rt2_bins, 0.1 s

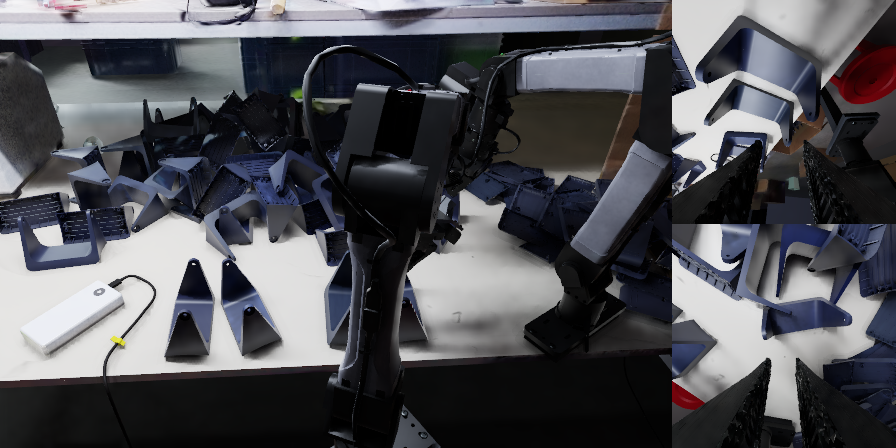R 285 -206 153, 25 1 -97, 27 -96 6, 29. L 180 41 143, 4 29 -96, -100 9 -2, 46. Camera -252 432 616, 69 -46 -57, -55 -83 0

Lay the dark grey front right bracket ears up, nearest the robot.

0 129 131 126 128 130 131 179 141 144 131 120 128 150 130
